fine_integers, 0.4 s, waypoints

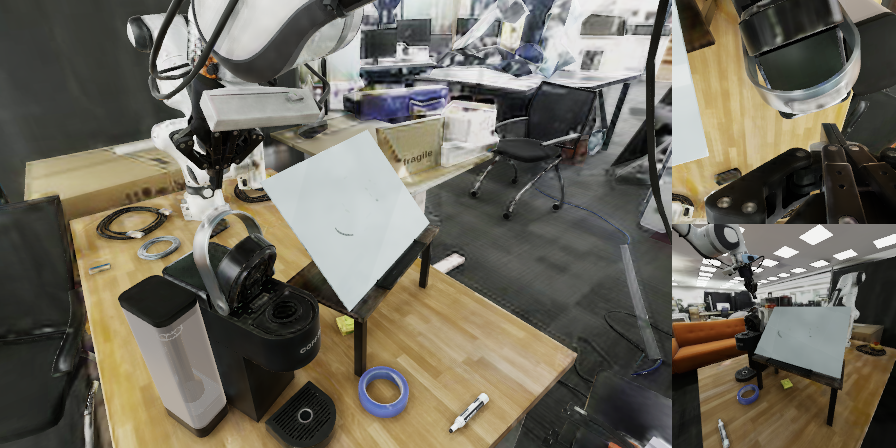R 718 160 489, 37 6 -93, 15 98 12, 0. Camera 244 414 698, 59 -64 -50, -75 -66 -3
71848,16006,48903,2385,27600,1279,0

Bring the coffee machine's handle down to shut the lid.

78072,17106,45578,3847,26786,1598,24
